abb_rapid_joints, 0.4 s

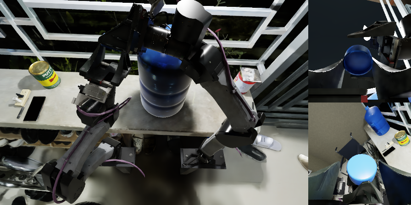R joints 53 90 125 -28 -21 46, 179 147 586, 27 96 11, 72 -12 -69, 87. L joints -23 46 41 75 5 9, 180 143 575, 27 -21 94, -28 -95 -14, 57. Camera -163 34 870, 49 0 -87, 2 -100 2
T_ROB_R: MoveAbsJ [53.0,89.9,125.3,-28.3,-21.3,46.4], vmax, fine, tool0;
T_ROB_R: g_MoveTo 86.8;
T_ROB_L: MoveAbsJ [-22.9,45.6,41.1,74.9,5.2,8.8], vmax, fine, tool0;
T_ROB_L: g_MoveTo 57.1;

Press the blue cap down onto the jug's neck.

T_ROB_R: MoveAbsJ [53.1,89.8,124.8,-28.1,-21.1,46.3], vmax, fine, tool0;
T_ROB_R: g_MoveTo 46.1;
T_ROB_L: MoveAbsJ [-22.7,45.5,41.1,74.7,5.3,8.7], vmax, fine, tool0;
T_ROB_L: g_MoveTo 38.3;
